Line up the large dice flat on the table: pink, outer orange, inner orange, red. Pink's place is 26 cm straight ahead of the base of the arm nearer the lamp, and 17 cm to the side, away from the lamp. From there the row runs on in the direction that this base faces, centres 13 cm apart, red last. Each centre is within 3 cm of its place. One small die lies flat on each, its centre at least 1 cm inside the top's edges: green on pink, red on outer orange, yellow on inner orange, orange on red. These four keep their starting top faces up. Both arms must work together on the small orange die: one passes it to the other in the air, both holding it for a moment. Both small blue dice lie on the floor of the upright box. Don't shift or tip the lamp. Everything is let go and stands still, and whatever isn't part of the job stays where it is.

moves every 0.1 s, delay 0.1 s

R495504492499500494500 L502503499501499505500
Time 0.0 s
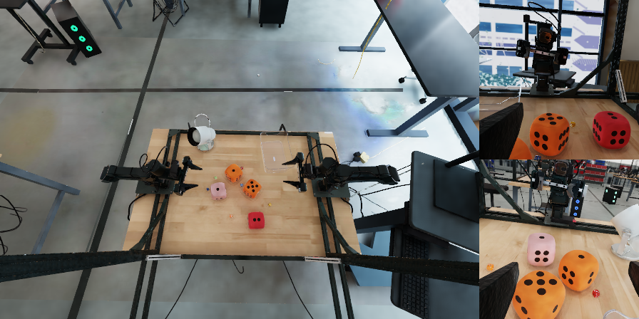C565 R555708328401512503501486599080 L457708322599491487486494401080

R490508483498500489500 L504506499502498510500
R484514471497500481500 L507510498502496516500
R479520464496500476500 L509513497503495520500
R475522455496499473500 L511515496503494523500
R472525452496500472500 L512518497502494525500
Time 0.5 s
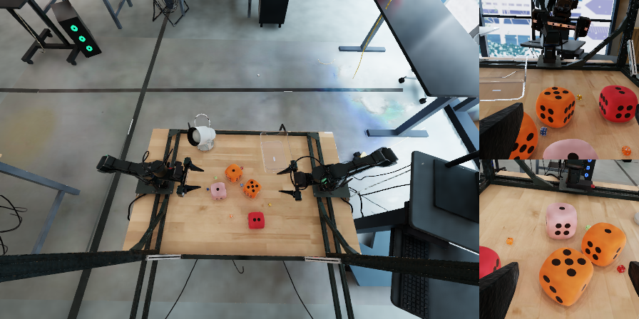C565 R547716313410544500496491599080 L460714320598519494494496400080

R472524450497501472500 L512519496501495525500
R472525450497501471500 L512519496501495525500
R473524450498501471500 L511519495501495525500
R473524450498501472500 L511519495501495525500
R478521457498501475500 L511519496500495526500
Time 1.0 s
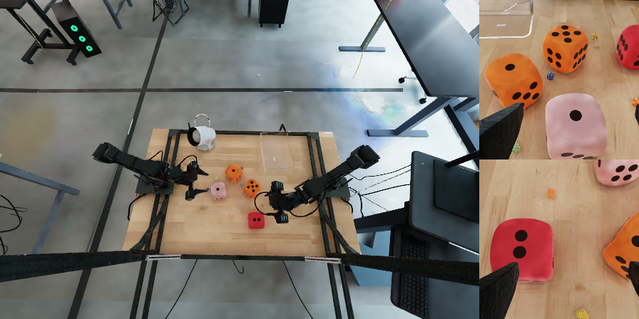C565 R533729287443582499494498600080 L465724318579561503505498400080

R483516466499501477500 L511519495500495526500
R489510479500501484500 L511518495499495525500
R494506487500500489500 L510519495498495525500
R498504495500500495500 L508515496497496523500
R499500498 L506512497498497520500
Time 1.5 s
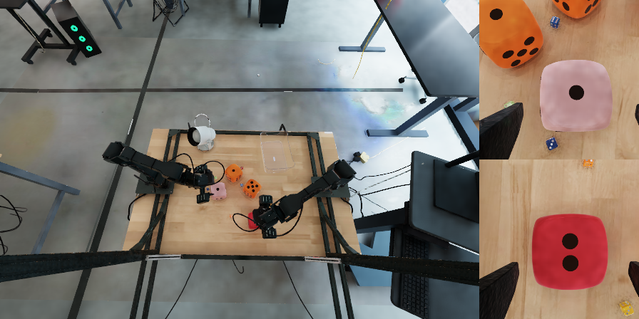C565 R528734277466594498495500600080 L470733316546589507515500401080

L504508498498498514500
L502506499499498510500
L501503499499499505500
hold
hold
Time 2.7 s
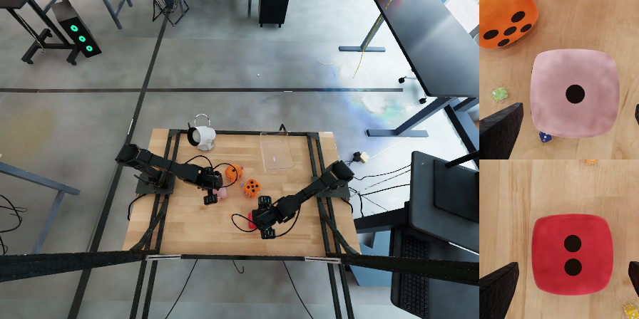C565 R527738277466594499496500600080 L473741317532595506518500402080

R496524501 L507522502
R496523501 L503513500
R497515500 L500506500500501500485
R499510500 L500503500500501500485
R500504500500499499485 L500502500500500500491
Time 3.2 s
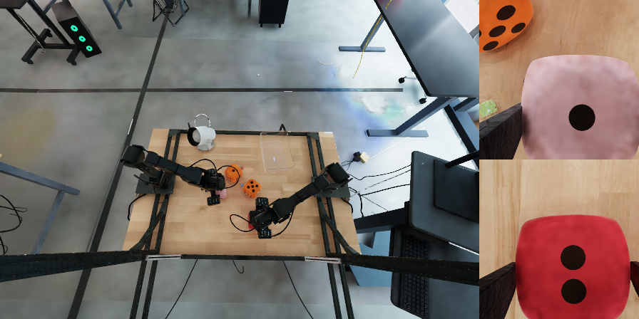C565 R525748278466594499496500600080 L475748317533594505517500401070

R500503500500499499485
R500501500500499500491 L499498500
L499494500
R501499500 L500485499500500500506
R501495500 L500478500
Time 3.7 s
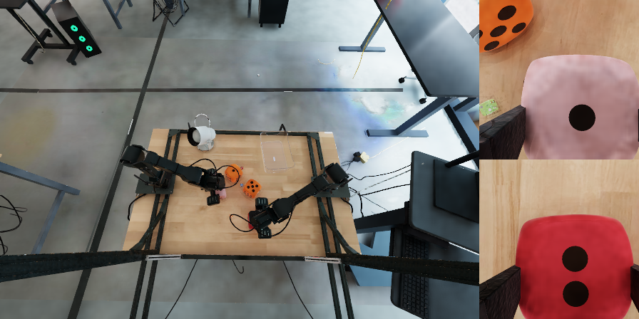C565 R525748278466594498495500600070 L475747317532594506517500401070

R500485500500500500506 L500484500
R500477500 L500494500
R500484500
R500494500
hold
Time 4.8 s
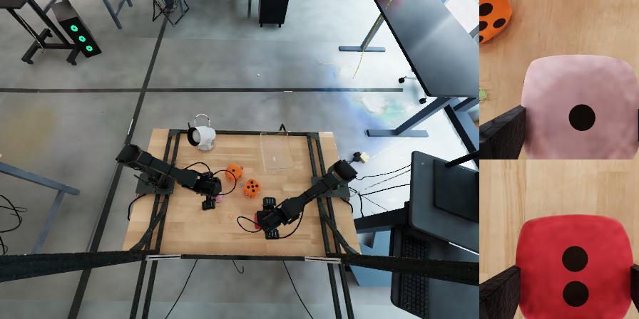C565 R536742276466594500499500600070 L470742308533594504510500401070

R545508494500506500500 L469503445499509500500
R531511496500504500500 L472506451499508501500
R519514497500503500500 L477507460500507500500
R508511499 L485510473500505500500
R503507499 L491512482500504500500
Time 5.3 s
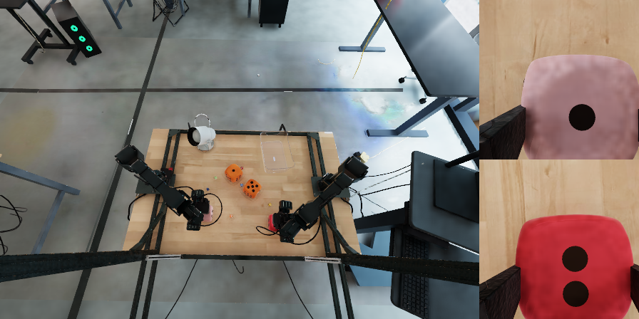C565 R552747274466594503507500600070 L457744285533594499496500400070

R500503500500500500514 L496511493
R500501500500500500511 L498508497
R500499500500500500507 L499503500500500500514
R500498500 L500501500500500500511
R501492500 L500499500500500500508
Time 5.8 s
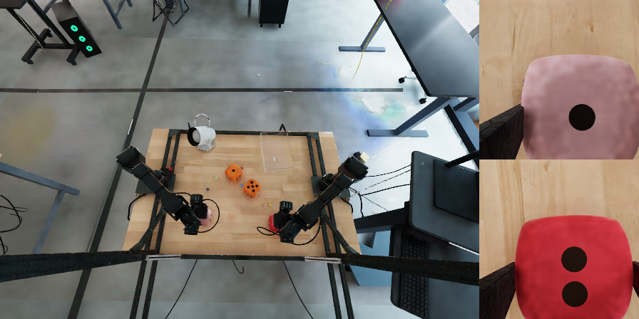C565 R553748274466594503508500600079 L456748282533594498494500400079

R502486500 L500498500
R507478500 L498492500
R512472500 L497486500
R508481499 L493477500
R502493500 L489472501
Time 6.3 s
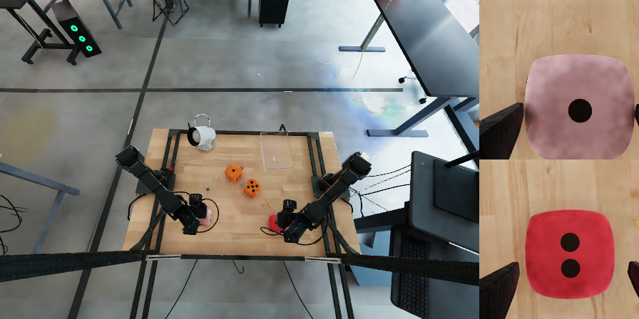C565 R556738274466594503508500600079 L455743282534594498494500400079

L492481501
L497494501
hold
hold
hold
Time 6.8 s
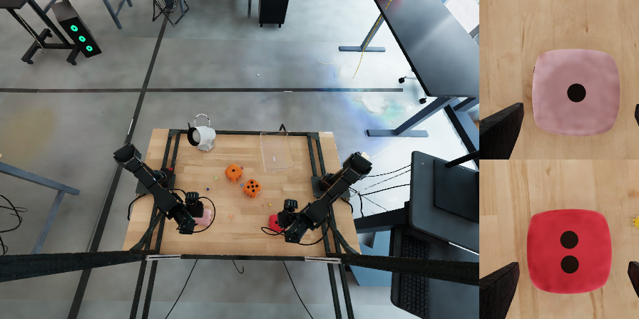C565 R556738274466594503508500600079 L453738282533594498494500400079

hold
R493500508500502500500 L509500500500500499485
R486500516500505500500 L517500501500500497485
R476499529500510500500 L531501502500500495474
R469497535500512500500 L539501502500500494482
R462496544500514500500 L547503503499500493474
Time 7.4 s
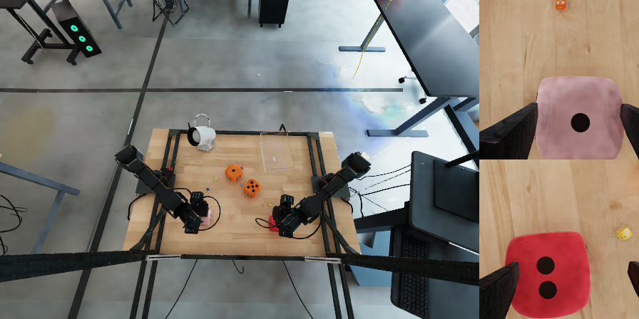C565 R547737284467594507520500598079 L463739283539592498494500400049

R459496547500514500500 L551505503499501493483
R458497549500514500500 L551512503500501493485
R458497548500514500500 L549517502500500493494
R458496548500514500500 L535522501500500494500
R458496548500514501500 L523524501499500494500
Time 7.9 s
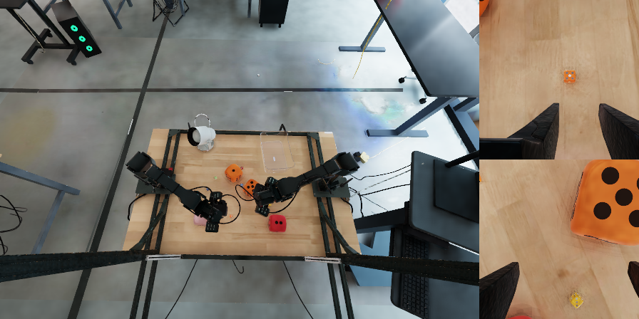C565 R528736306469594514541500591079 L485745285548588497493500400028

R459496549500514501500 L509519500500501496500
R459496549499514500500 L504513500
R459496549499514500500 L502505499
R459496548500514500500 L500502500
R465497540500512500500
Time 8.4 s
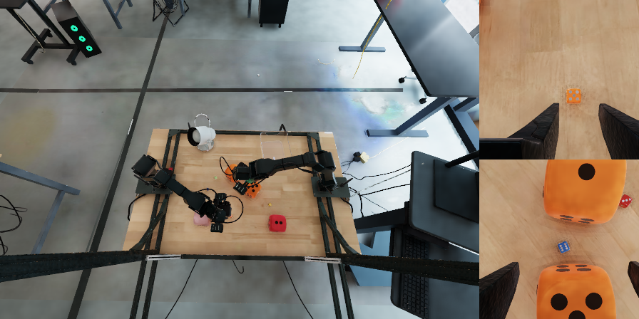C565 R505735333474594521564500577079 L489752285552585496493500400028

R472497532500511500500
R482498520500508500500
R489498512500506500500
R496500504
R499500501
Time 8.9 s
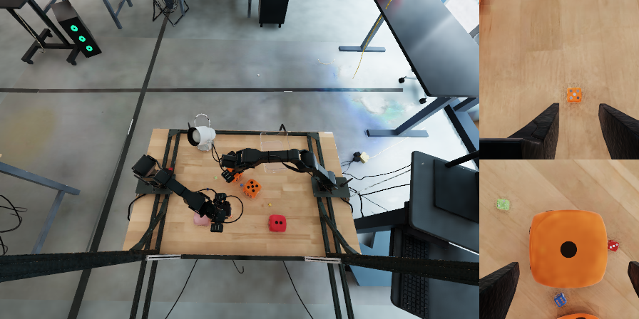C565 R497735342478594525573500568079 L488752285552585496493500400028

hold
hold
hold
R497510502500499501500
R496520503
R495528505
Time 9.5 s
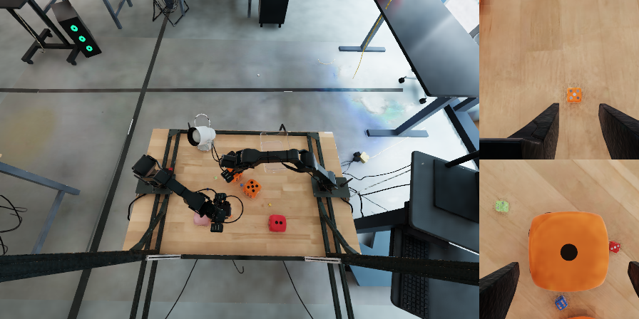C565 R496738343477594525573500568079 L488752285552585496493500400028

R495530504
R497523503
R498514502
R499506501500499500486
R500502500500499500486
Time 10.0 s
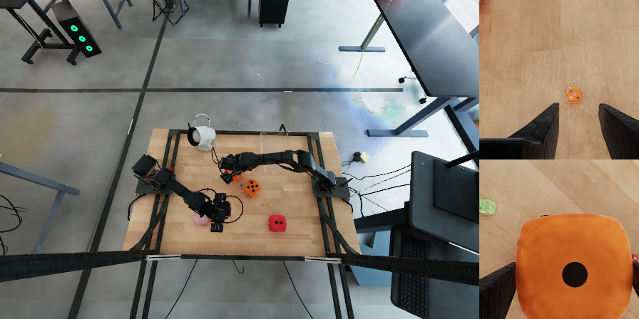C565 R495748345476594525573500568075 L488752285552585496493500400028

R500502499500499500491
hold
R501497500
R501494500
R500485500500500500506
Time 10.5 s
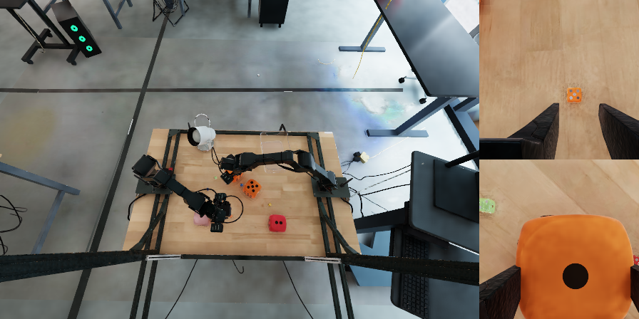C565 R495748345477594525572500569069 L488752285552585496493500400028

R500478500
R500484500
R500494500
hold
hold
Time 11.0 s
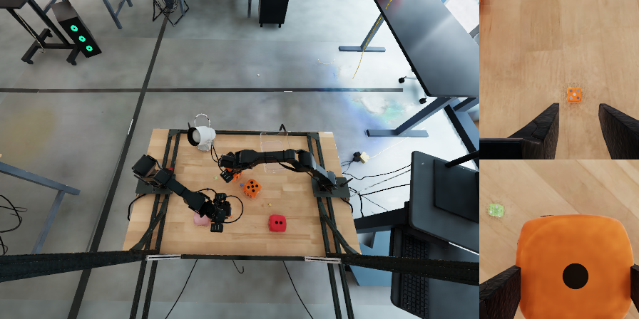C565 R495742345477594525572500569069 L488752285552585496493500400028

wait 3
R501490499500497500500 L503508500499499499500
R502480498500495500500 L505516499
R505467489500491500500 L506523500
R507458481500488501500 L507524499
R513463465500486500500 L505518499
R518471452500486500500 L502511500
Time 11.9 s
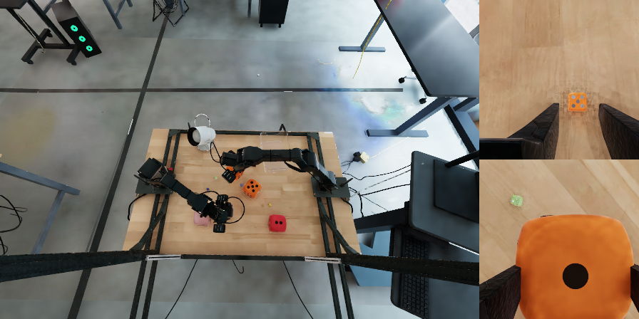C565 R497728339473594521562500578069 L491760285553585496494499400028

R521487443500486500500 L501505500500499500480
R522499441500486500500 L500503500500499500480
R522509442500486500500 L499502499500500500489
R521514443500486500500
R520519443500486500500 L500498501
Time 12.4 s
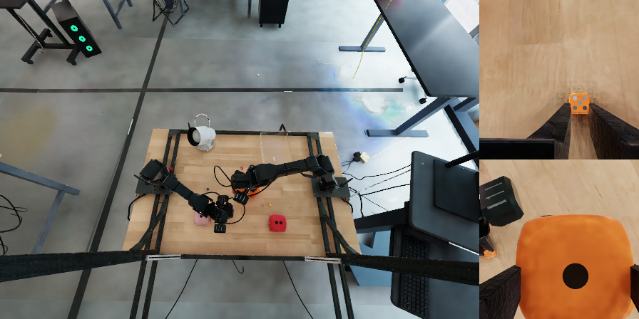C565 R508726308468594513539500592069 L491762285553585496494499400012

R520523445500487500500 L499495501
R519527447500487500500 L499486500500500500504
R519531448500486500500 L499479499
R515531458500487500500 L500484500
R512529467500489500500 L500495500
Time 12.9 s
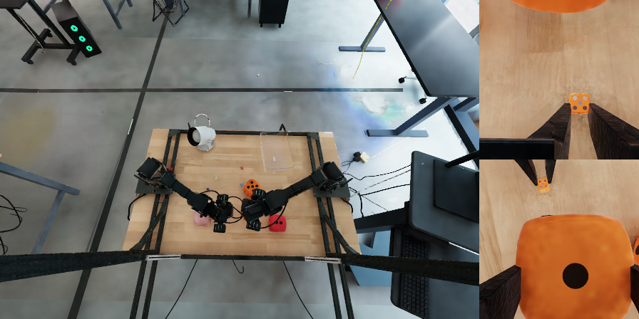C565 R518739283466594505516501599069 L491756285553585496494499400012

R507524479500492500500
R504519488500494500500
R502512494500497500500
R501508498
R500503499500499500514
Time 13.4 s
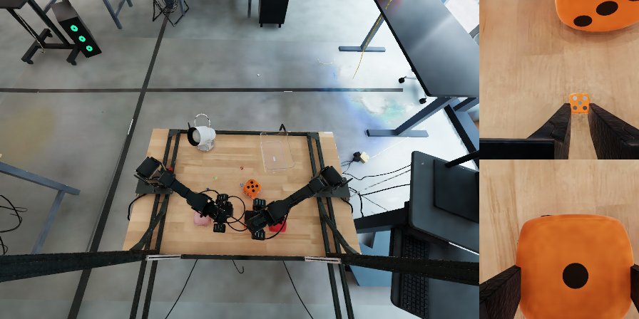C565 R520747277466594502508501600069 L491756285553585496494499400012

R500501499500500500511
R500499500500500500508
hold
R501493500
R503486500
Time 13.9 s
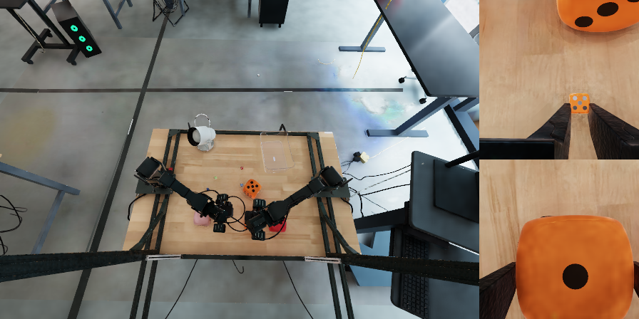C565 R520747277466594502508501600080 L491756285553585496494499400012

R507477499
R512471499
R508481499
R503493500
hold
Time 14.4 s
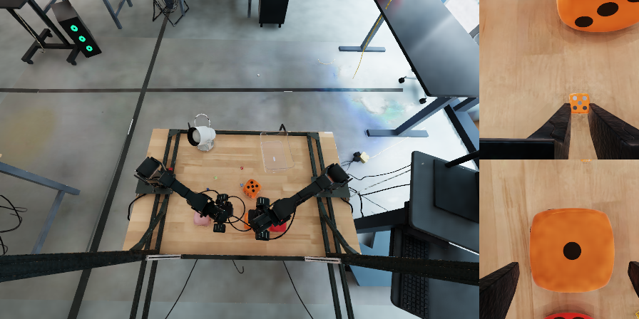C565 R523738276466594502507501600080 L491756285553585496494499400012

hold
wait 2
R499498507501500505484 L504494506
R498496513501499510484 L508488511500499500500
R497493525501499516475 L514479519
R497491531502499520483 L518473524501498500500
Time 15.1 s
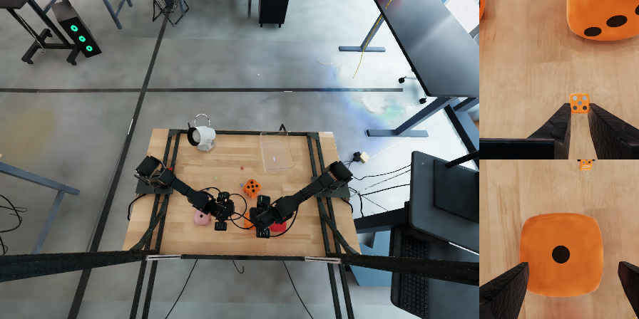C565 R523737281455589502506501600058 L494752289553585497495499400012

R497489538502499523474 L523467530
R496488540502499524483 L524465532501498499500
R496488542502498525485 L525463533
R497487542502498525494 L525463533500498499500
R498488534501498522500 L521469527
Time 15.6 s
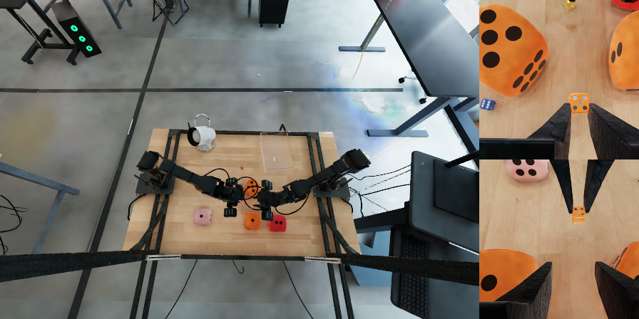C565 R521732299425566503504500600029 L505737302553585498498500400012

R498490528501499520500 L516476521500499500500
R499493517500499514500 L510485513
R500496511500499510500 L506490509
R500498504500499504500 L503496503
L502499501
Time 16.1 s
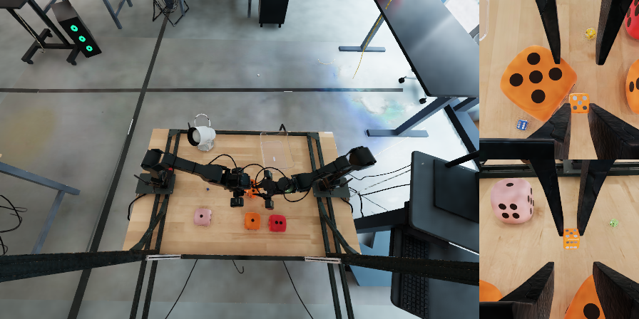C565 R520728310410544502502500600028 L511728311553585499499499400013

hold
L500499500500499500490
L500499500500499500504
hold
hold
